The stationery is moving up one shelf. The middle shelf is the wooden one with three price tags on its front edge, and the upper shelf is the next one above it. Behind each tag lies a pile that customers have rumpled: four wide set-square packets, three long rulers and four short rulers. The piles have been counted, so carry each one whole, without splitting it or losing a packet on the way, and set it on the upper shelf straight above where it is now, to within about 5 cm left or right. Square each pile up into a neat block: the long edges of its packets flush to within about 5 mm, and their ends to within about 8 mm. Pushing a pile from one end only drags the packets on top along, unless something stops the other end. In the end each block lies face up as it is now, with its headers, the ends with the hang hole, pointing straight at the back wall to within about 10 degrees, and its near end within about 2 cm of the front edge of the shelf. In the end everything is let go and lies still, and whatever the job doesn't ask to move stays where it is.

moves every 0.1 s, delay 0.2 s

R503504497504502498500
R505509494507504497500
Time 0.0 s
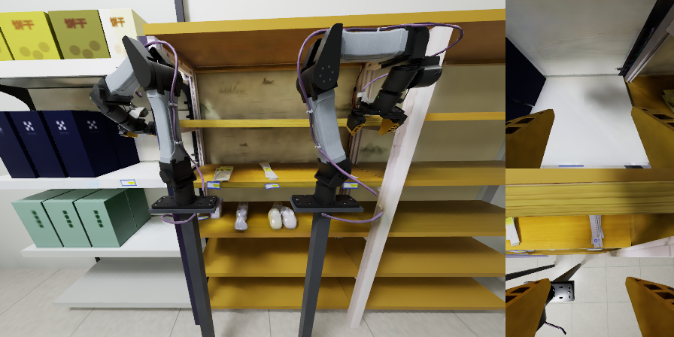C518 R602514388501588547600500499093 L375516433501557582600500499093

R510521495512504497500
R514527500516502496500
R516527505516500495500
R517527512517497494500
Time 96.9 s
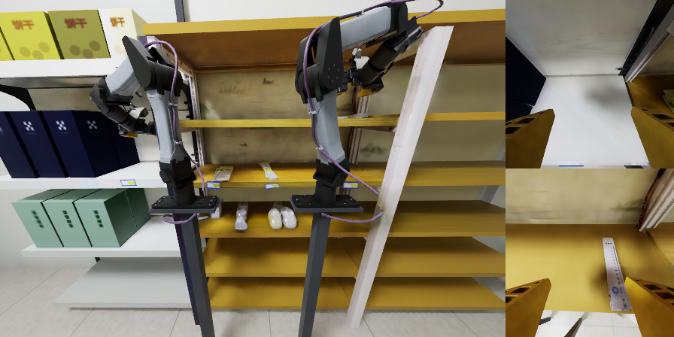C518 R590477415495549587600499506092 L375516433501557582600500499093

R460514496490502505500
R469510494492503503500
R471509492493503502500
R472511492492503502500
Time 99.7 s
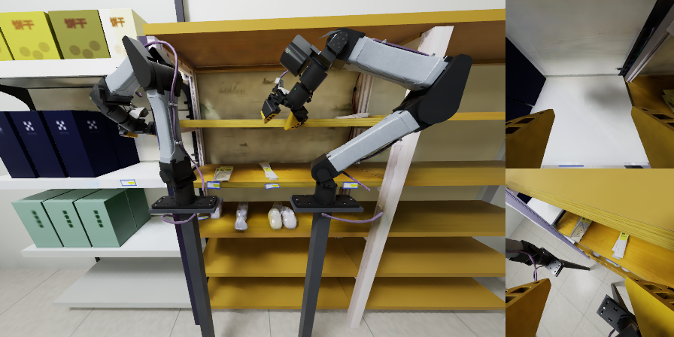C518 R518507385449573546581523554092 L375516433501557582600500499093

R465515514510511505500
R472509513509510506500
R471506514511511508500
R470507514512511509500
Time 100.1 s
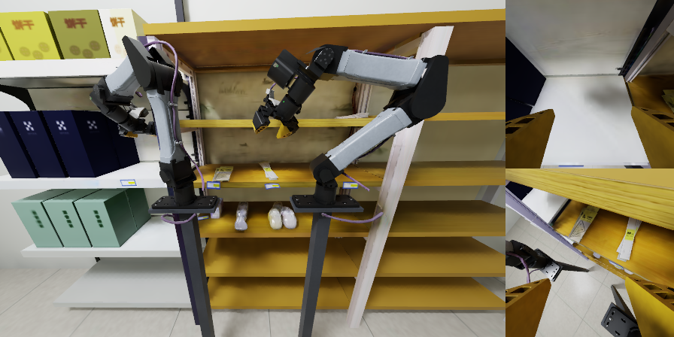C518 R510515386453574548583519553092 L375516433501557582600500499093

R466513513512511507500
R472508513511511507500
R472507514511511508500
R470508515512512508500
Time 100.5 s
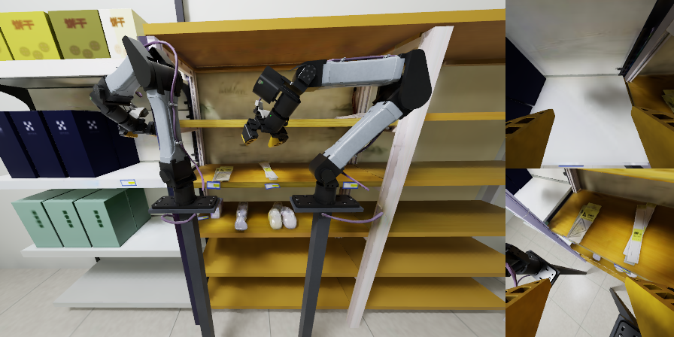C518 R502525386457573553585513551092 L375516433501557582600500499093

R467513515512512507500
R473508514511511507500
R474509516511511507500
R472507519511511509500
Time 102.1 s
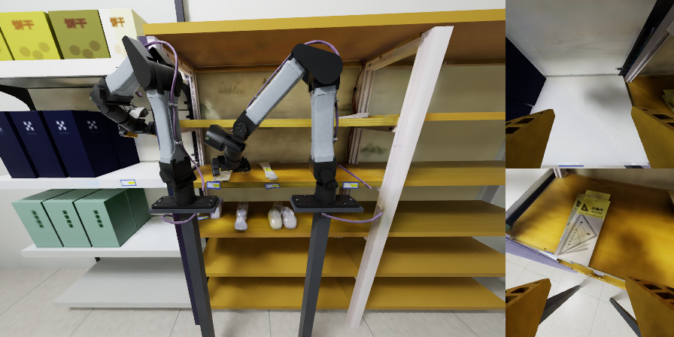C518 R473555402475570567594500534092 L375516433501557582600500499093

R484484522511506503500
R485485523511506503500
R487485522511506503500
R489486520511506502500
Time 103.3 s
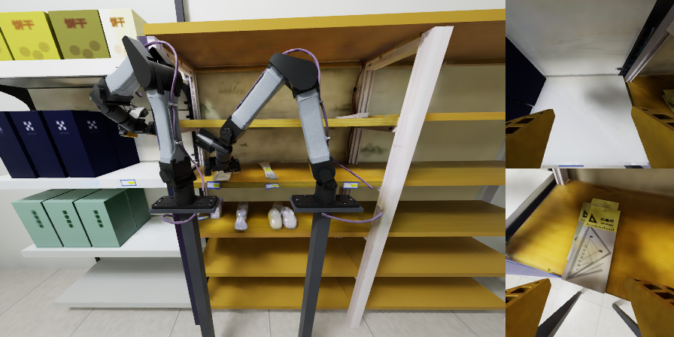C518 R465556408477569569595499532092 L375516433501557582600500499093

R498486512510505502500
R498486512510505502500
R498486512510505502500
R498486512510505502500
R498487511509505502500
R499489509507504501500
R500492507505503501500
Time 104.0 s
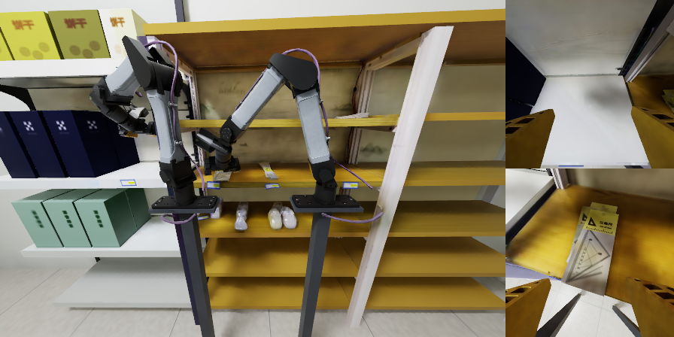C518 R464554410478565572595499530092 L375516433501557582600500499093

R501494505504503500500
R501495505504502500500
R501495505504502500500
R502496504503502500500
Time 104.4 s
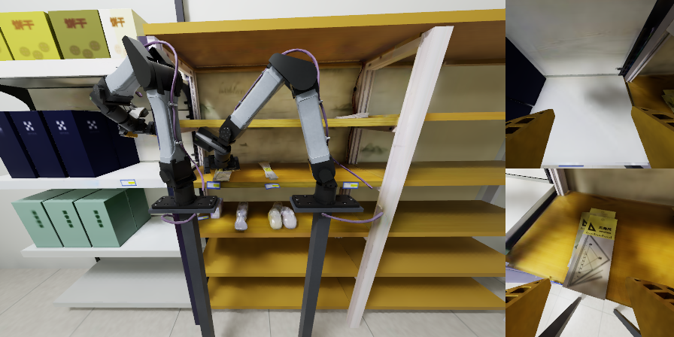C518 R464553410478564573596499529092 L375516433501557582600500499093

R502496504503502500500
R502496504503502500500
R502496504503502500500
R502496504503502500500
R502496504503502500500
R502497503503502500500
R501497503
R501499502
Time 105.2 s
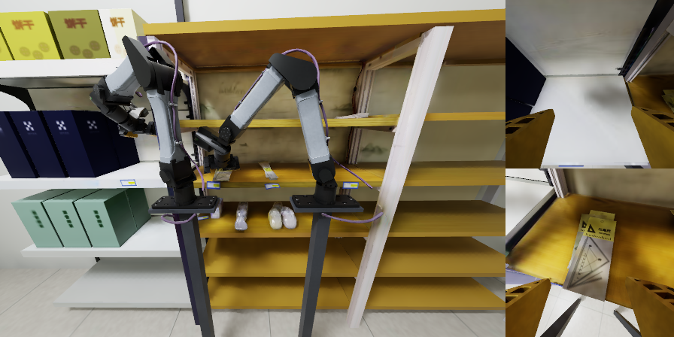C518 R464553411479563575596499528092 L375516433501557582600500499093

hold
hold
hold
R500502504501504500500
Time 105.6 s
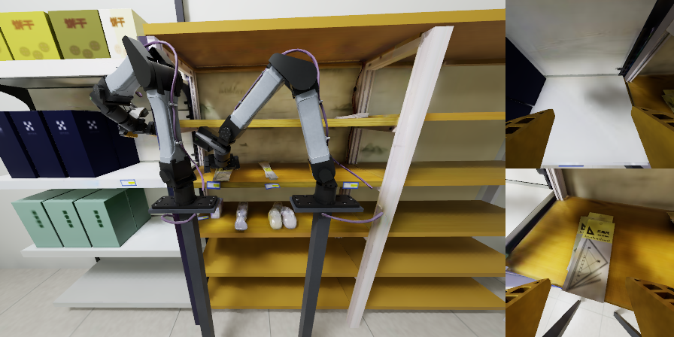C518 R464552411479562576596498528092 L375516433501557582600500499093

R499504508502507500500
R497506512504510501500
R500507514504513501500
R502509517504514501500
R504510518503513501500
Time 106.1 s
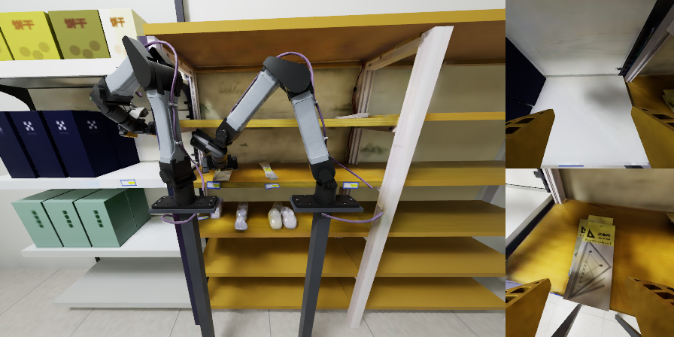C518 R461554415484559579598499520092 L375516433501557582600500499093

R506510517503511500500
R508507510502508499500
R506506507501505500500
R505505506500503500500
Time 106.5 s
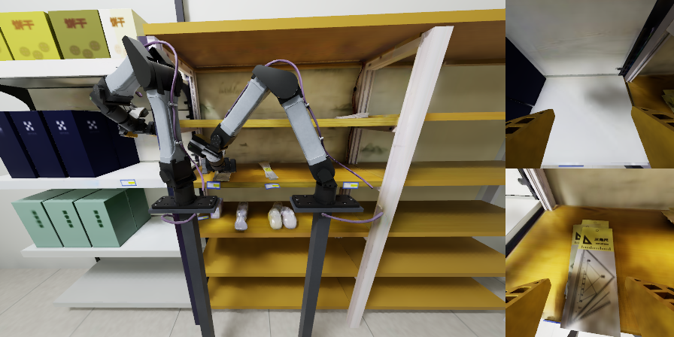C518 R461557420491556582599499512092 L375516433501557582600500499093

R504506508
R502507508
R501508508500502501500
R499508507
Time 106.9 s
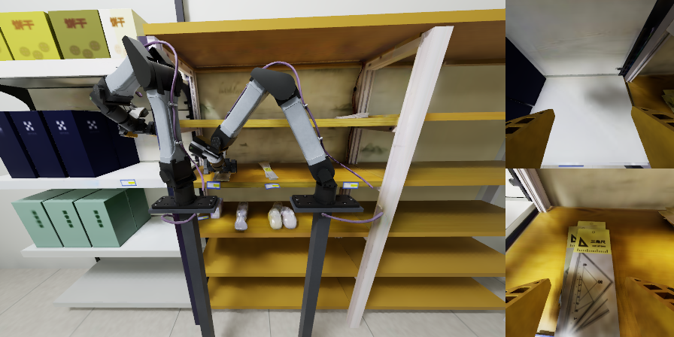C518 R462558422493556583600499509092 L375516433501557582600500499093

R499505505
R499503503
hold
hold
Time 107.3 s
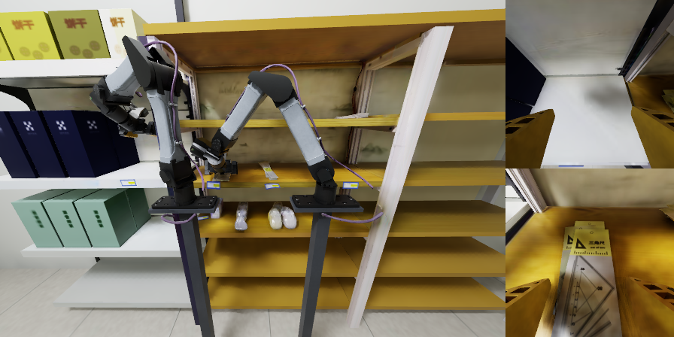C518 R462559424494555583600500508092 L375516433501557582600500499093

R500502499
R500502499
R500502499
R500502499
R500502499
R500502499
R500502499
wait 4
R500506501
R500512502499499499500
R500517501499499498500
R500518501
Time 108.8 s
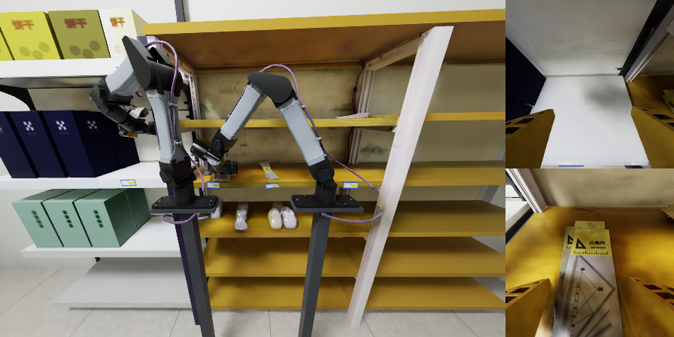C518 R462562424494555583600499508092 L375516433501557582600500499093

R500518501499500499500
R499517501
R501516500
R504515499497500498500
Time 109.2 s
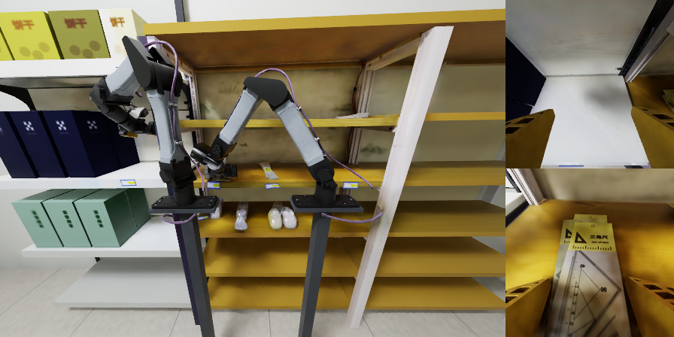C518 R461564425494554584600499508092 L375516433501557582600500499093

R506515498497499497500
R506507497497499497500
R506499497497499498500
R506499497497499498500
R506499497497499498500
R505499497497499499500
R505499497497499499500
R505499497497499499500
R505499497497499499500
R505499497497499499500
R505499497497500499500
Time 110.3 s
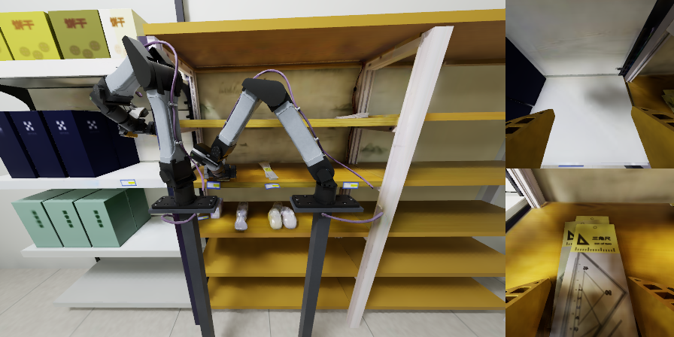C518 R461564425494554584600500508092 L375516433501557582600500499093

R505499498
R504499499
R504499500
R503499500
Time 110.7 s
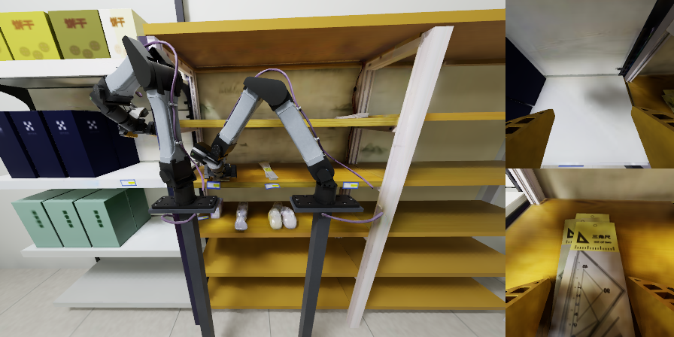C518 R461564425493557582600499509092 L375516433501557582600500499093

R503499500
R503499500
R503499500
R503499500
R503499500
R503499500
R502500500
hold
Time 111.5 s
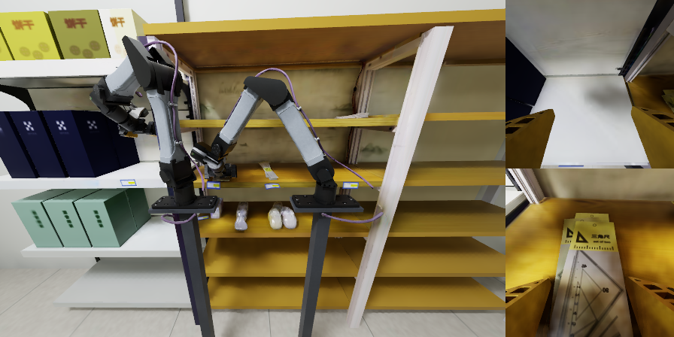C518 R461564424494557582600498509092 L375516433501557582600500499093

hold
hold
hold
hold
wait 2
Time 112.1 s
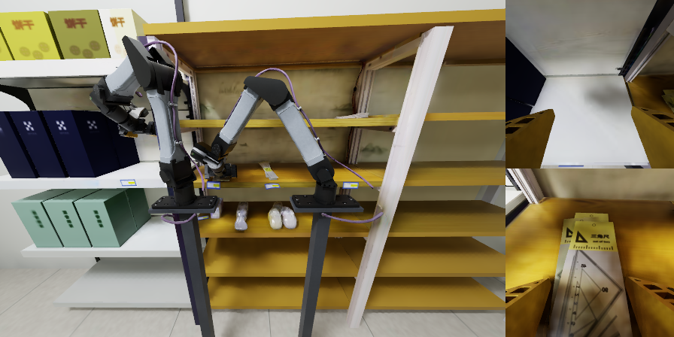C518 R461564424494557582600499509092 L375516433501557582600500499093

hold
R500498510
R500497517
R499497522500500500500
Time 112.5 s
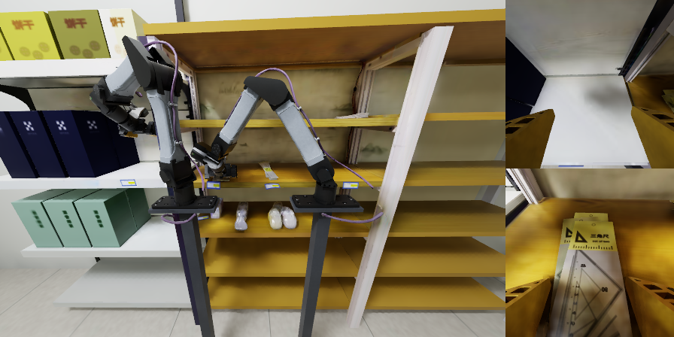C518 R462564425494557582600499508092 L375516433501557582600500499093

R496497518
R491499514
R488500513499496500500
R487501514499496501500
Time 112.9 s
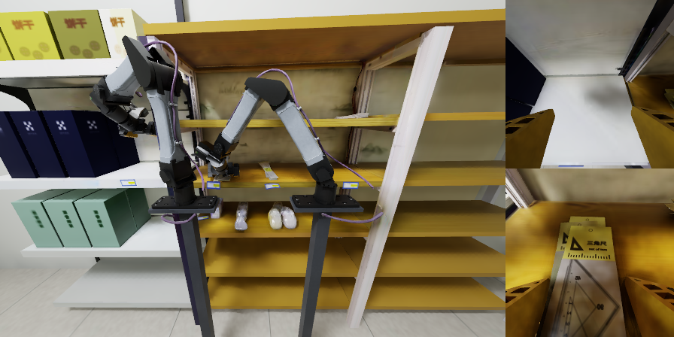C518 R464564430497557582600497506092 L375516433501557582600500499093

R487501515499497501500
R486502514500497501500
R485503513500497502500
R485504511501497502500
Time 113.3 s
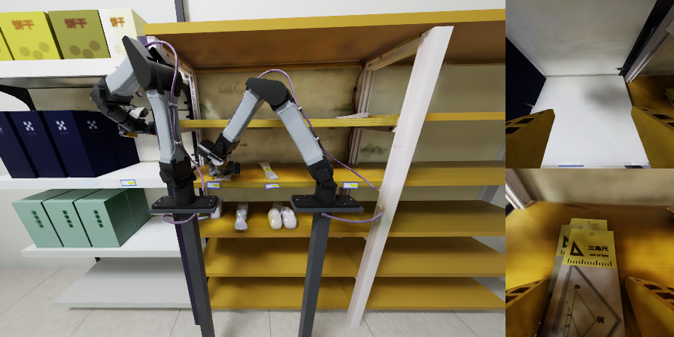C518 R465564433497558581600497506092 L375516433501557582600500499093

R485504509501497502500
R485502507501498502500
R484502507501498503500
R485503506501498503500
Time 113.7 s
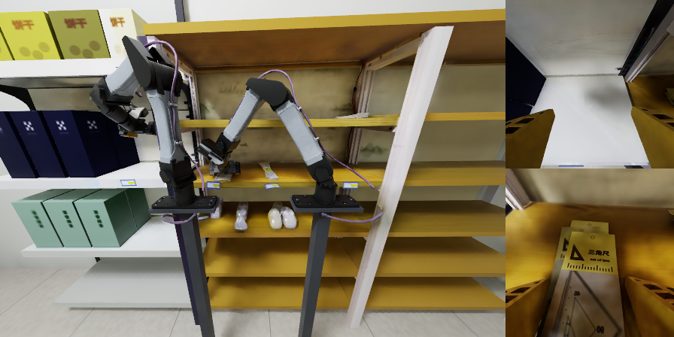C518 R465564434497559581600496507092 L375516433501557582600500499093

R486504506501498502500
R486504506501498502500
R486504506501498502500
R486504506501498502500
R486504506501498502500
R488503505501498502500
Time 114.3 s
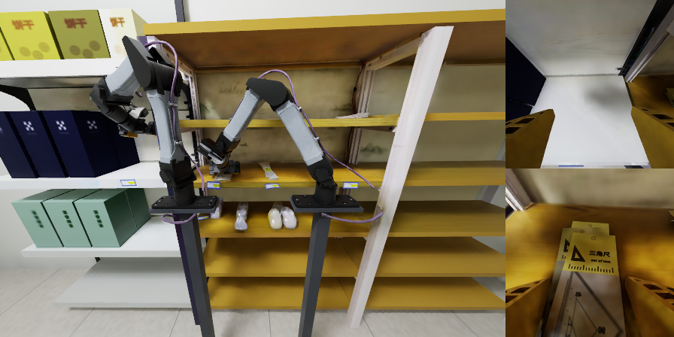C518 R464564434497558581600496507092 L375516433501557582600500499093

R491502503
R495501501
R497501500
R497501500
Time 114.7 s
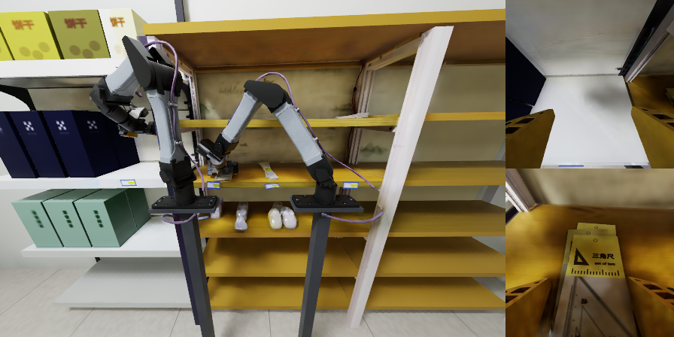C518 R462564435495558582600497508092 L375516433501557582600500499093

R497501500
R497501500
R497501500
R497501500
R498501500
R498501500
hold
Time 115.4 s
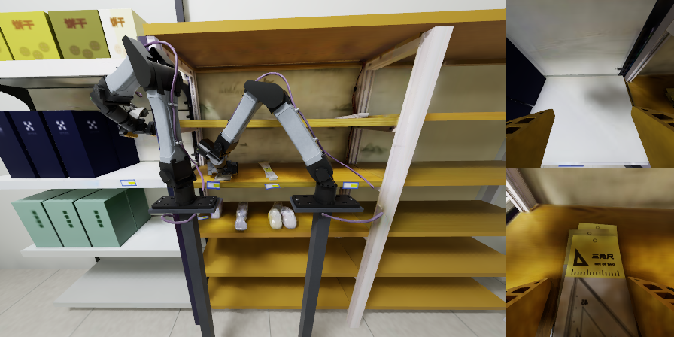C518 R461564435495558582600498508092 L375516433501557582600500499093

hold
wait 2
R501501500500500500460
R502500501500500500460
R502500501500500500460
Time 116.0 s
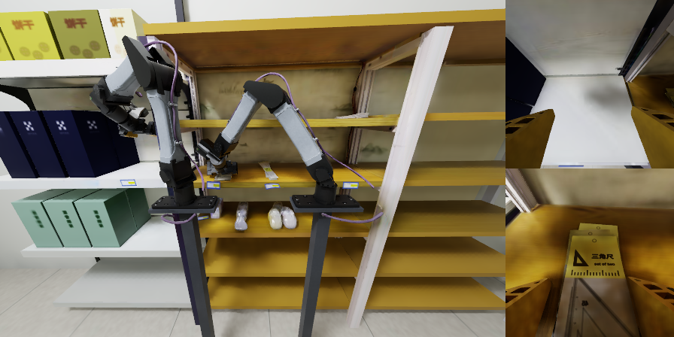C518 R461564436494557582600498508074 L375516433501557582600500499093

R502501501500500499460
R502501501500501499460
R503500501
R503500501
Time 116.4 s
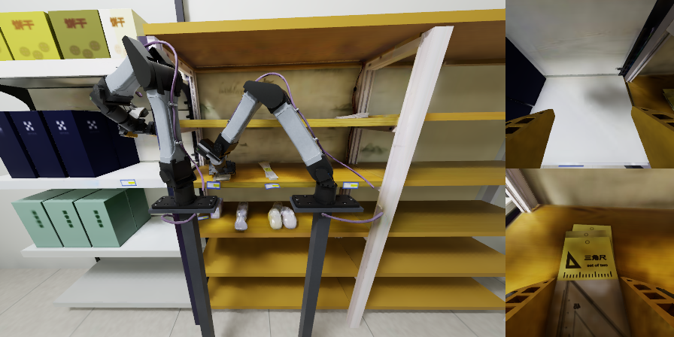C518 R461564436494557582600498509074 L375516433501557582600500499093

R503501500
R503501500
R503500501
R503501500
R503500500
R503500500
R503501500
R503500500
R503500500
R503500500
R503501495
R503501491
R503501488
R505501491
R505501488
R505501485500501499490
R505502482
R505502481
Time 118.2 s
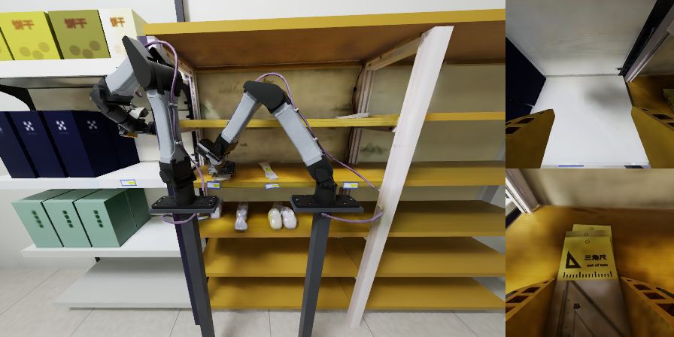C518 R461564435494557582600498508074 L375516433501557582600500499093

R507502483
R509502486
R510502489
R509502489
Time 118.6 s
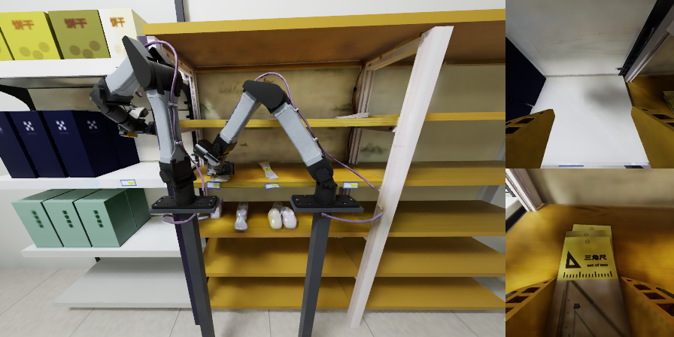C518 R460564433493557582600499509074 L375516433501557582600500499093

R510502489
R509502490
R509502489
R509502489
R510502490
R510502490
R509502489
R509502489
R510502489
R509502489
R506500494500501499520
R503499498500500499520
R501498501500500500517
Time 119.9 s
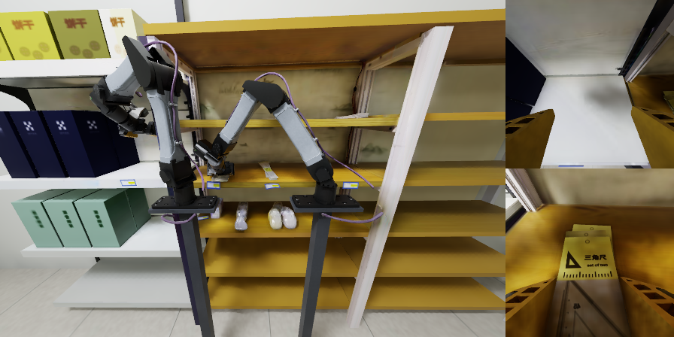C518 R460564433493557582600499508084 L375516433501557582600500499093

R501498501
R502499502
R503500503
R504501506499500499500
R506503507
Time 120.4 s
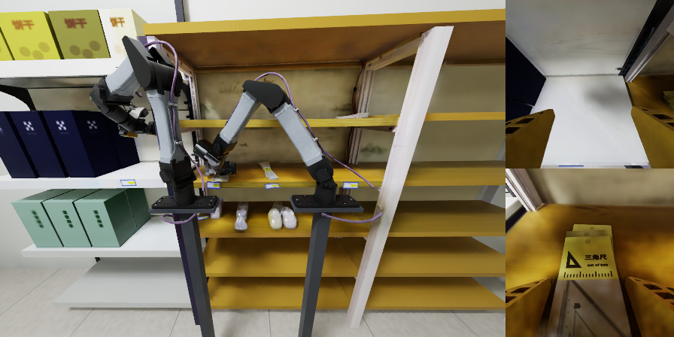C518 R459564433493557582600499509092 L375516433501557582600500499093

R506503507
R504502503
R503500501
R502500499
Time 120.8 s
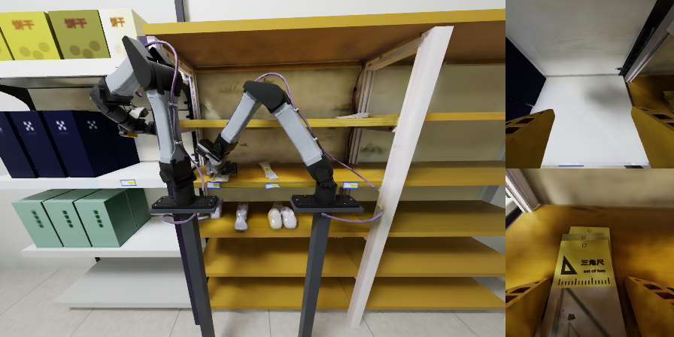C518 R461564435494558581600499508092 L375516433501557582600500499093

R502501499
R502501499
R502501499
R502500499
R502501499
R502501499
R502501499
R502500499
R502501499
R502501499
R502501499
R502501499
R502500500500500500460
R501500502500500500460
R501500502500501500460
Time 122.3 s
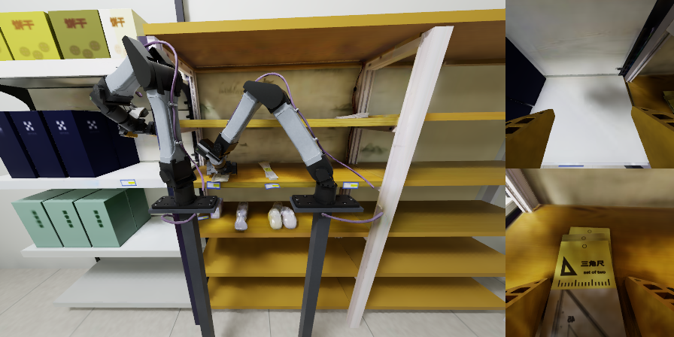C518 R460564435493558581600499509074 L375516433501557582600500499093

R501500501500501500460
R501500502501501500460
R501500501
R502500501
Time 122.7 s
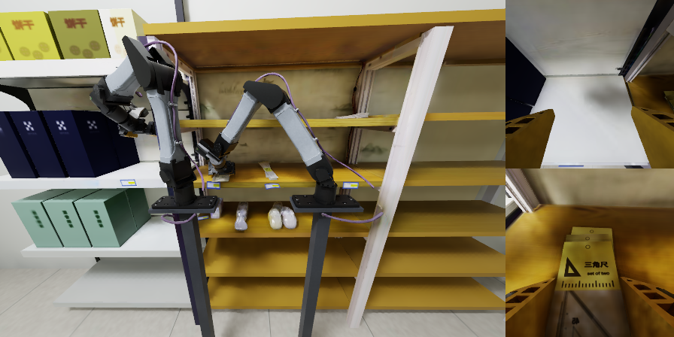C518 R460564435493558581600499509074 L375516433501557582600500499093

R501500501
R501500501
R502500502
R502500502
R501500501
hold
R502500502
R501500501
R501500501
R502500501
R501499502500500500520
R501498502500500500520
R502498490500500500517
R503498479
R505499469501501500500
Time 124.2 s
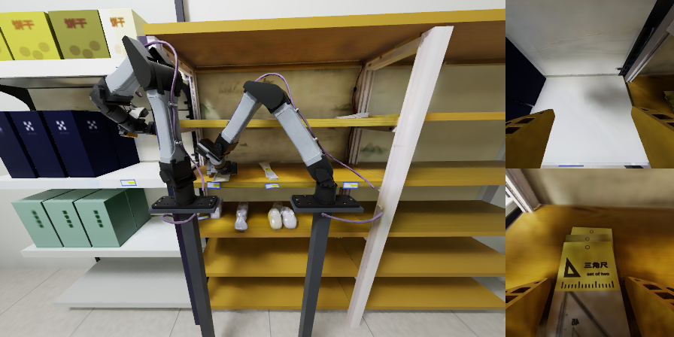C518 R460564436493558581600499509092 L375516433501557582600500499093

R507499463
R508499462
R509499471
R512501477
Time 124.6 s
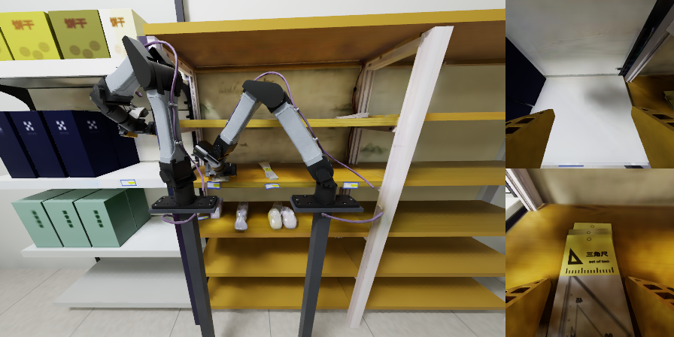C518 R459564429492555583600500509092 L375516433501557582600500499093

R512502480
R512504479498502498500
R511505478498501498500
R511506478497501498500
